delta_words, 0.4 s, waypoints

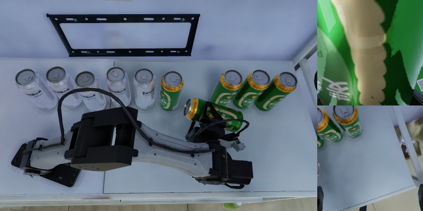R 410 404 175, 13 88 45, 96 1 -29, 98. L 152 590 261, 8 18 98, -26 95 -15, 66. Camera 713, 4 90 43, 100 -4 0

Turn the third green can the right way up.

R right 0 open 1 L left 3 up 50 away 19 tipaway 7 cw 5 tipleft 48 close 42
